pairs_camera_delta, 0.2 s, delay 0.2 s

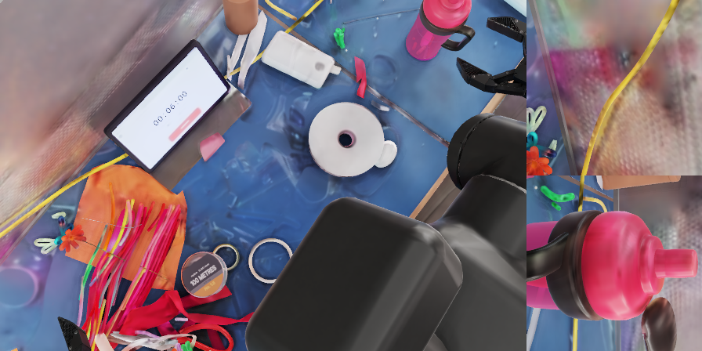R 388 -257 1145, -73 -52 44, 62 -77 13, 94. L -377 258 988, -47 -58 66, 82 -57 9, 103. Camera 1214, 0 -17 -99

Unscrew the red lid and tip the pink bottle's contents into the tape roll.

R: position x=-35 y=-27 z=+28 rotation rx=+0.3 ry=-0.6 rz=-0.9 grip=-1
